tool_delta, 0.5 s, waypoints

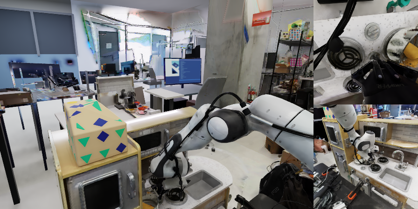R 14 771 839, -21 98 0, -87 -19 -45, 9. Camera 864, 0 27 96, 100 0 0

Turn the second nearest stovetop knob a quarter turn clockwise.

R499499504508492554492
